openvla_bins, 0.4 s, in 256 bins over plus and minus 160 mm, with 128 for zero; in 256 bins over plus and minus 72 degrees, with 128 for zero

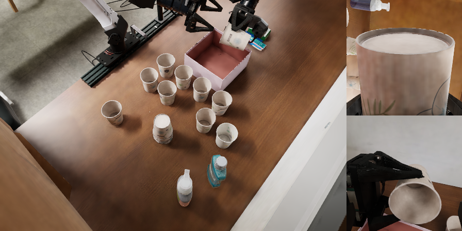R 133 -311 815, 91 41 -1, -37 82 -44, 92. L 191 -263 835, -45 80 -39, 12 -38 -92, 67. Camera 871, 0 -46 -89

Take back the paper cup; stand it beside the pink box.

141 135 131 128 127 128 247 128 128 128 135 117 133 164
